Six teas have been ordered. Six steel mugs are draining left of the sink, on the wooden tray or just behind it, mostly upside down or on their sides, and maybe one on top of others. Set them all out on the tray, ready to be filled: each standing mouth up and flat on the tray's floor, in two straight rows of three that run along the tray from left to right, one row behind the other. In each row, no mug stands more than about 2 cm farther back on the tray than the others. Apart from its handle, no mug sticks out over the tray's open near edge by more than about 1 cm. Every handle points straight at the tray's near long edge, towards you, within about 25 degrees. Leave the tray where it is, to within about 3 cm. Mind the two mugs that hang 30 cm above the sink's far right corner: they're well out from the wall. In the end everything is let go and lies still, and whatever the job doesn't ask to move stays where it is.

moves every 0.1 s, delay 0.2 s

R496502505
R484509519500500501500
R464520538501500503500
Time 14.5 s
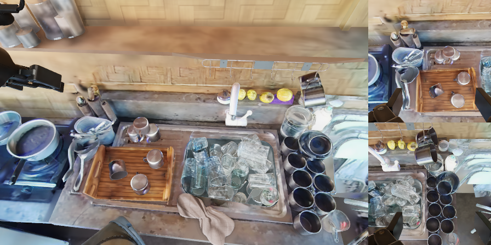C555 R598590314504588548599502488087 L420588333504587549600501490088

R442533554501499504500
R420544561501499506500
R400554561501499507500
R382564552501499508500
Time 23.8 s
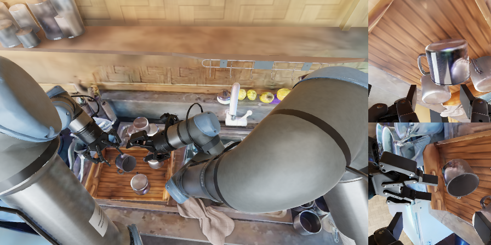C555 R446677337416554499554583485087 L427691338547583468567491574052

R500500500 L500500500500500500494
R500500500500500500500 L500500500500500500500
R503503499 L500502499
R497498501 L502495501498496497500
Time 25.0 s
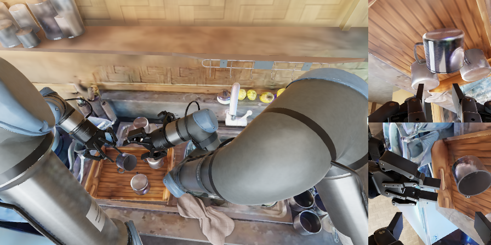C555 R444676338414550495550585485087 L428687339557576470558489581037

hold
R504491500
R513467498
R526441493
R536426487
R537431484
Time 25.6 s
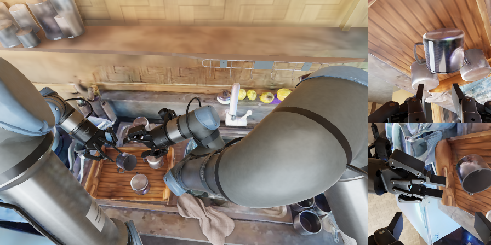C555 R446669337414550495550585485087 L428687339557576470558489581037

R528452486
R514478493
R504496498
hold
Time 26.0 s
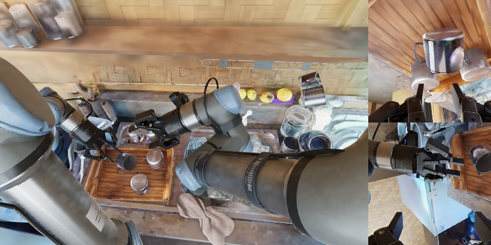C555 R457647333414550495550585485087 L428687339557576470558489581037

hold
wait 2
L500500500500500500540
L500500500500500500540
L500500500500500500540
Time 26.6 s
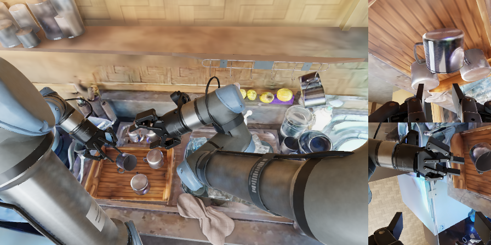C555 R458646333414550495550585485087 L428687339557576470558489581037

L500500500500500500533
L500500500500500500521
L500500500500500500508
hold
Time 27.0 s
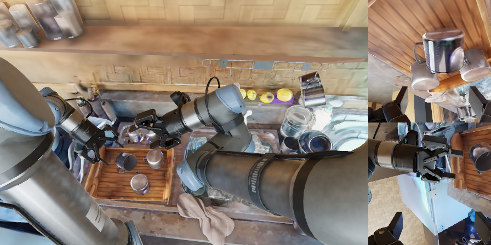C555 R458646333414550495550585485087 L428687339557576470558489581079

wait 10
L507504495500501502500
L524514482500502506500
L543524464500504512500
L553529452501504515500
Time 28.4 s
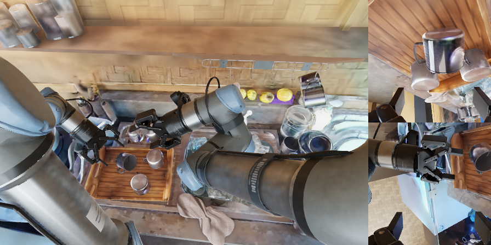C555 R458646333414550495550585485087 L431689337555578469559490580084

L548527450502504514500
L533519462502502510500
L515508481501501505500
L503502496
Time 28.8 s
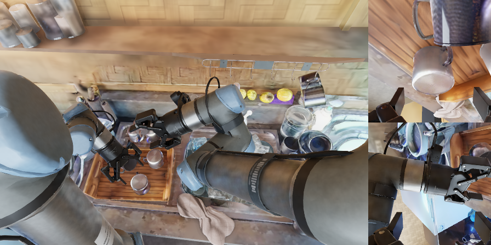C555 R458646333414550495550585485087 L447698322541585468563499578084

L499500500
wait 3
L500502500
L500504500
L500505500
L500505499
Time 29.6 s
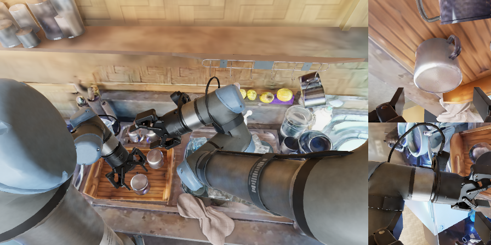C555 R458646333414550495550585485087 L449700319539587468563500577084

L500505499
L500505499
L500504500
L500504500
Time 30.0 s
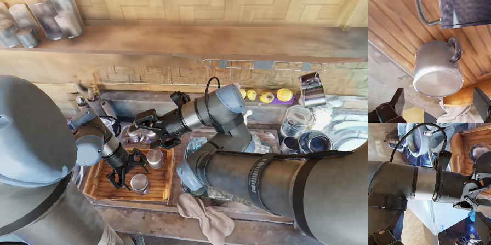C555 R458646333414550495550585485087 L449701319539587468563500577084

L501503499
L501503499
L501503499
L500504500
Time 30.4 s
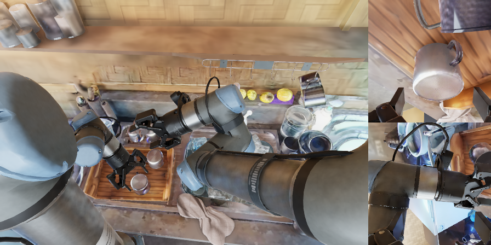C555 R458646333414550495550585485087 L449702319539587468563500577084

L500504500
L501503499
L501503499
L501503499
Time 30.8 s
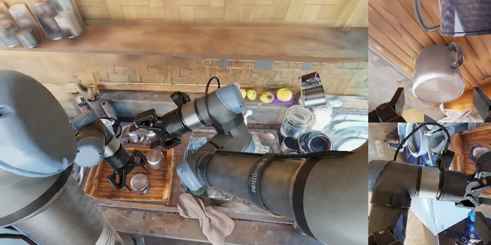C555 R458646333414550495550585485087 L449703319539587468563500577084

L501504499
L501503499
L501502499
hold
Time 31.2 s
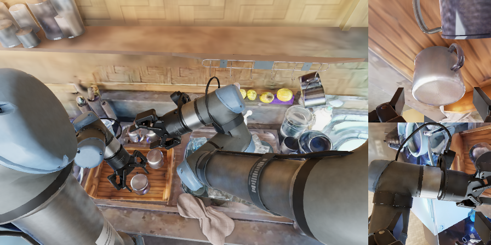C555 R458646333414550495550585485087 L449704319539587469563500577084

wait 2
R501503498502500499500 L500506500
R501505497504500499500 L500512500
R501506496506500499500 L500515500
R501504497508500500500 L500511500
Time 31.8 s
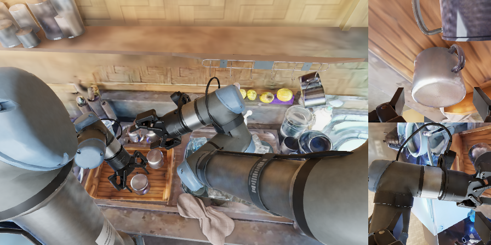C555 R458647332414551496551585485087 L449706319539587468563500577084

R501505496509500499500 L500506500
R501505496510500499500 L500502500500500500493
R500505496509500499500 L500501500500500500493
R501505497509500499500 L500500500500500500460
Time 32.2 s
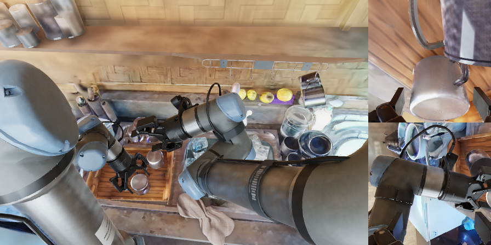C555 R458650331415552501552585494087 L449709319539587468563500577084

R501505497509500499500 L500500500500500500460
R501506496510500499500 L500499500500500500460
R501505496510500500500 L500499500500500500470
R501506496508500500500 L500493500500500500470
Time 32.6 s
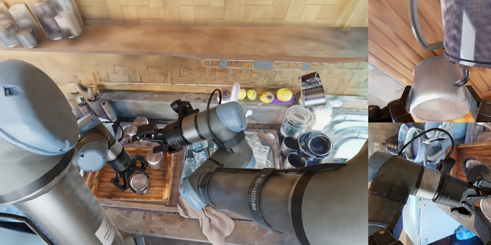C555 R459652330415553507553585503087 L449710319539587468563500577067

R501507497507501499500 L500487500500500500470
R500507496506501499500 L500483501
R500507496508501499500 L500484501495496500490
R501506496508500500500 L501484501489492500490
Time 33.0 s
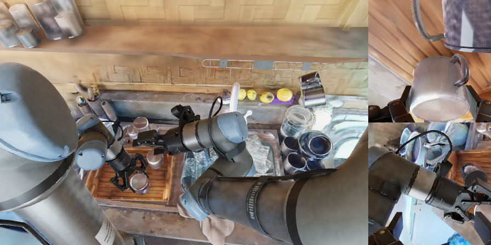C555 R459655329416553513554583511087 L450707319539586468563500577067

R501507497509500500500 L501483501484489500490
R501507497509500500500 L501483501482488500490
R501507496510501499500 L501483501481487500490
R501507496510501499500 L501483502480487500490
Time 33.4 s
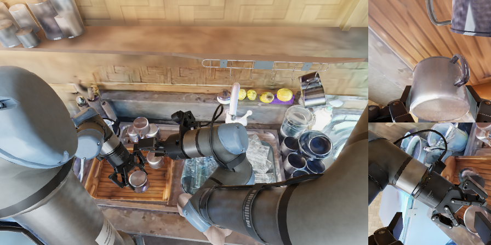C555 R460657328416551519554582519087 L450701319542581460556512582067

R501506496509501499500 L502483502481487500490
R501507497509501500500 L502484502481487500490
R501506496509501500500 L502484502481486500490
R501507497509502500500 L502484503480487500490
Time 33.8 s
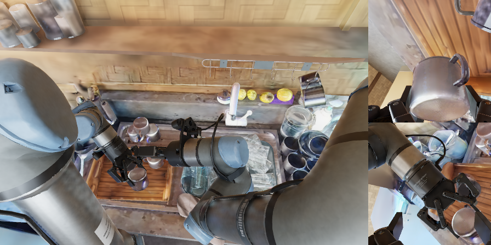C555 R460660326417549527555578529087 L451694319551569448540535585067

R500507497509502500500 L502484503481487500490
R500507497509502500500 L502484503481487500490
R501507496509501500500 L502484503481487500490
R501506496509501500500 L503484503481487500490
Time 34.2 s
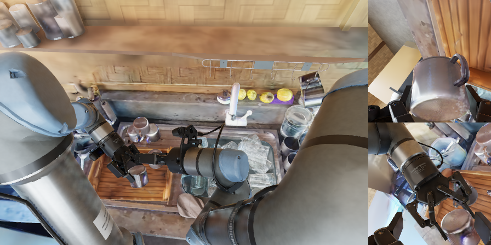C555 R460663325418545534556574537087 L452688320560555442526555579067

R501507496509502500500 L503484503481487500490
R501507496509502500500 L502484503481487500490
R501507496509502501500 L502483503481487500490
R501506497509502501500 L502484503482487500490
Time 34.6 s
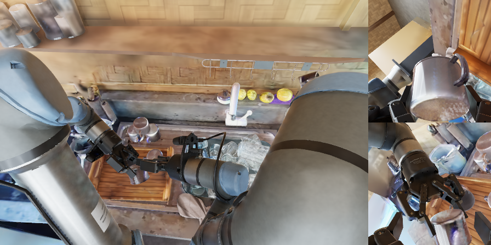C555 R461665324418541541557570544087 L453682321570541441515573567067

R500504498506501501500 L501489502488491500490
R501504498505502500500 L501491502489493500490
R500504498505502500500 L501491502488493500490
R500504497506502500500 L501490503487491500490
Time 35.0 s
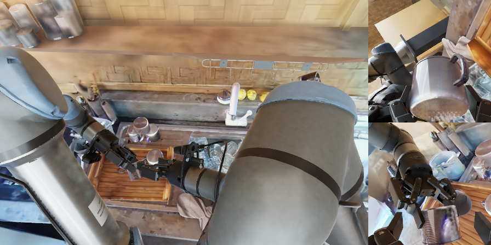C555 R461667323419537545557567548087 L454677321577531444507583555067

R502498494507502501500 L501488503486490499490
R503494490508502501500 L502485503484489499490
R504491487505502500500 L503483503480487500490
R504491487 L502484504480487500490
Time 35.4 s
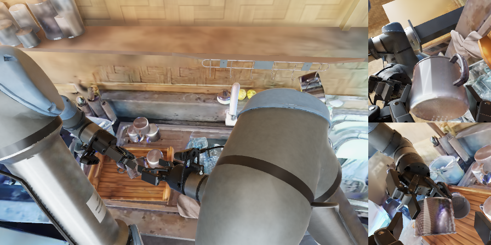C555 R462667322420533550558563552087 L455673322583521448503591542067

R504490487 L503484503480486500490
R503489487 L502484503481487500490
R502492492 L502489502487491500490
R501495497 L500495501495497500490
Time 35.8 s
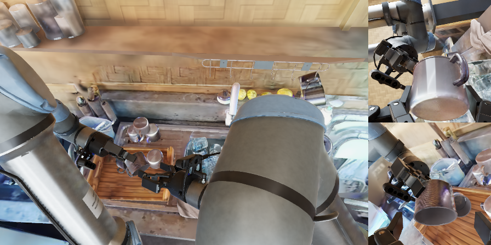C555 R463664317421532552559561553087 L456667323590509458498598518067

hold
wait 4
R488504508
R468514524
R460520532
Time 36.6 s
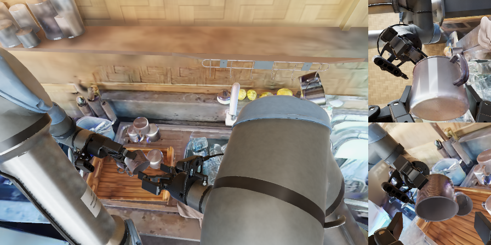C555 R463663316421531552559561553087 L456665324592506462497599510067

R474515522
R492506506
hold
hold
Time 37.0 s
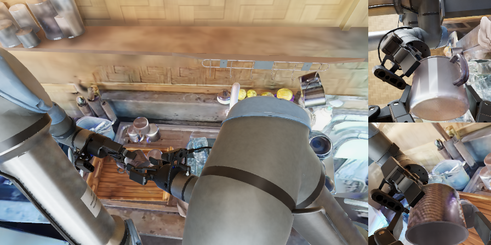C555 R453667324420531552558562553087 L456665324592506462497599510067

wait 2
R501501500500501500483
R501501500500501500483
R501500500500500500460
R500501500500500500465
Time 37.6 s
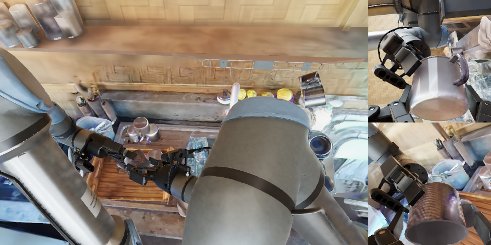C555 R453668324421531552559561553079 L456665324592507462497599510067

R501501501500500499466
R501502501500501499469
R501502501499500499469
R501502501500500500469
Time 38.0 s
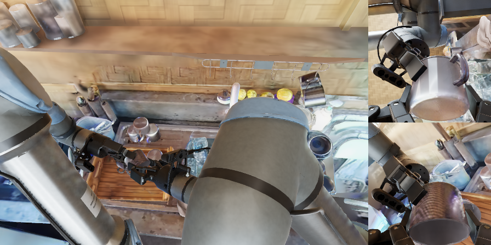C555 R453667324420531552558562553067 L456666324592507463497599511067

R501502501
R501502501
R501502501
R501502501
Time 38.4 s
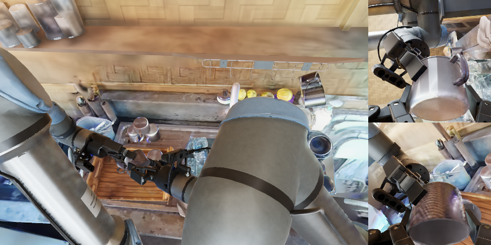C555 R453667324420530552558562553067 L456665324592507462497599510067

R501502501
R501502502
R501502502
R501502501
R501502501
R501502501 L500499499499500500521
R501502501 L500499499499500500521
R505502499 L495499502499500500521
R509500495 L489500505500499500515
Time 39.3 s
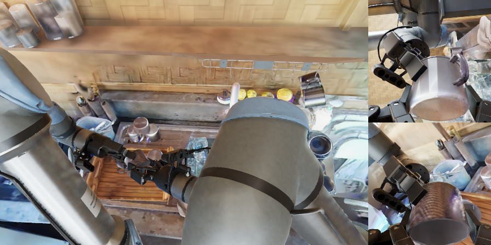C555 R453667324420531552558562553067 L456665324592507462497599510070

R510505494494499494490 L484500507
R507510494489498489490 L484500507
R503514496485497485490 L484500507
R502515497485497485490 L484500506
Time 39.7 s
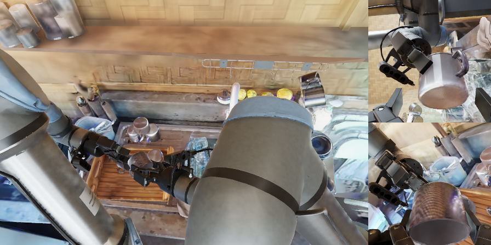C555 R456669322422536550561561551067 L453665325593506463497599510088

R501514499484497484490 L484500503
R500513499484497484490 L484501501
R500512499485497484490 L484501499
R500513499485497485490 L483501497
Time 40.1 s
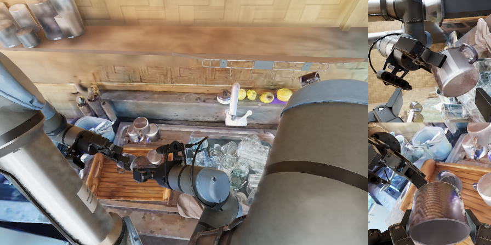C555 R457676321432563536573556540067 L446664326593506463497599510088

R500513499485497485490 L483501496
R500513499484497484490 L483501496
R500513499485497484490 L484501497
R500512499485497484490 L484501497
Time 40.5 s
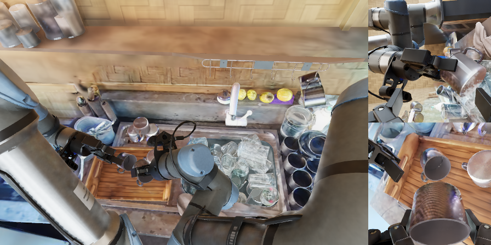C555 R457681320443580521581548534067 L441664325593506463497599510088

R500513499485497485490 L485501497
R500513499484497484490 L486501497
R501515499484497484490 L491501498
R501514499484497484490 L496501500
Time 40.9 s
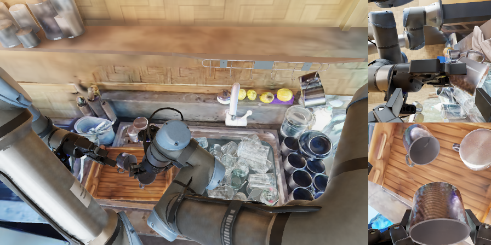C555 R457686320461592503588537529067 L436664324593506463497599510088

R501515498484497484490
R501514499484497484490
R501514499485497484490
R501514499485497484490
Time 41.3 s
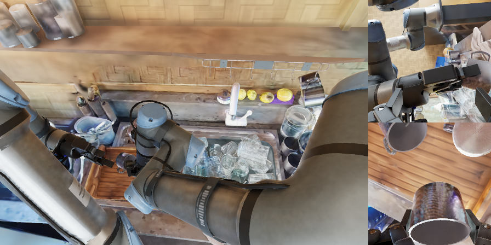C555 R458692319483597480594522526067 L434664323593506463497599510088

R500514498484497484490
R500514499484497484490
R501515500486498486490
R501516500488498488490
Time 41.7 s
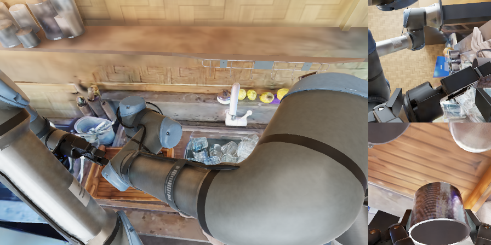C555 R458696318502593463596509527067 L434664323593506463497600509088

R501516500493499494490
R500516500497499498490
R500517500
R500518500
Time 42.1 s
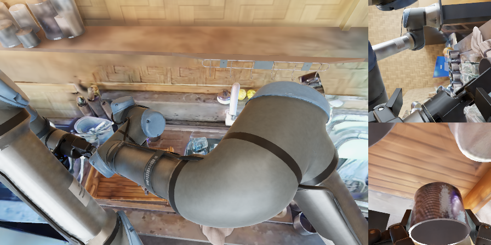C555 R458702318514586452596500528067 L434664324593506463497600510088

R500517500
R501513500
R500509500
R500504500500500500514
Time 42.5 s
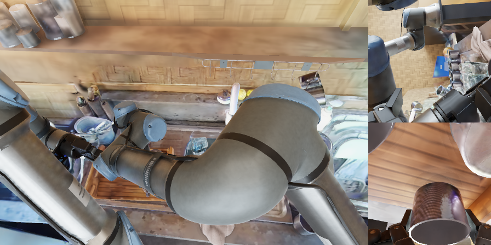C555 R458707318514587452596500528067 L434664324593506463497599510088

R500502500500500500512
R500500500500500500512
R500500500500500500507
R500495500
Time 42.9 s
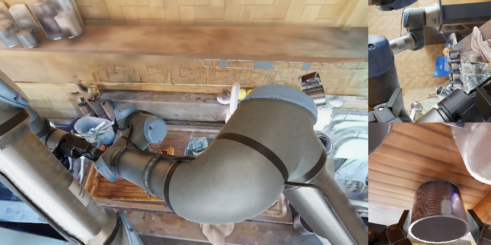C555 R458709318514587452596500528075 L434664324593506463497599510088

R500490500
R500485500
R499485501
R499487501
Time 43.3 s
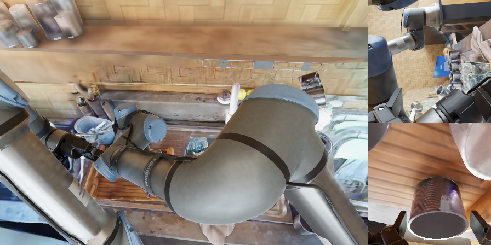C555 R459707318514586452596500528079 L434664324593506463497599510088

R499486501 L495497498
R499483501 L490493497
R499481501 L486490496
R499481501 L486490496
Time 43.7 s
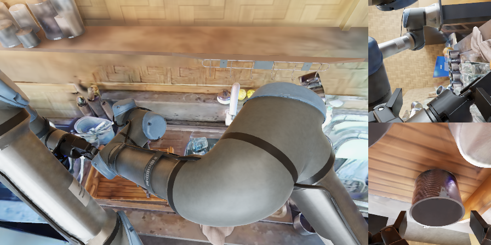C555 R459703318514586452596500528079 L434664323593506463497600509088

R499481501 L487490496
R499482501 L488490496
R499488501 L492493498
R499494501 L496497499
